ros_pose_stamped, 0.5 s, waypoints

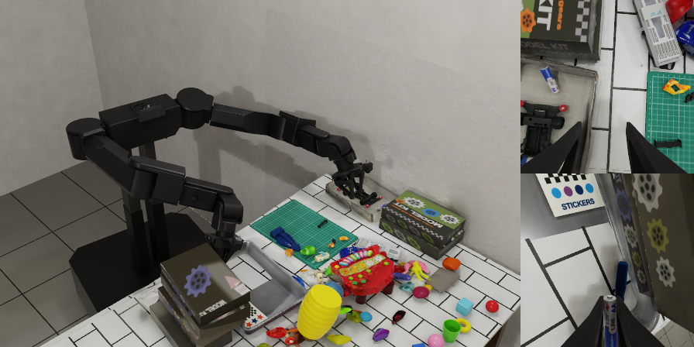R 713 -44 65, 31 -42 -85, -24 -90 36, 12. L 704 498 103, 49 11 -87, 23 -97 1, 43. Base. Camera 1783 -621 1225, -68 46 -56, 56 83 0
right_pose: {position: {x: 0.7128, y: -0.0439, z: 0.0646}, orientation: {x: 0.958, y: -0.087, z: 0.181, w: 0.203}}
right_gripper: {position: 0.0119}
left_pose: {position: {x: 0.7044, y: 0.4984, z: 0.1032}, orientation: {x: -0.959, y: -0.112, z: -0.258, w: 0.027}}
left_gripper: {position: 0.0434}
base: {forward: 0.0000, left: 0.0000, turn_left: 0.000}

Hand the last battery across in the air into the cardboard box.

right_pose: {position: {x: 0.6932, y: 0.0078, z: 0.1083}, orientation: {x: 0.974, y: -0.068, z: 0.209, w: -0.062}}
right_gripper: {position: 0.0064}
left_pose: {position: {x: 0.6722, y: 0.3876, z: 0.1081}, orientation: {x: -0.915, y: -0.145, z: -0.277, w: -0.256}}
left_gripper: {position: 0.0436}
base: {forward: 0.0000, left: 0.0000, turn_left: 0.002}
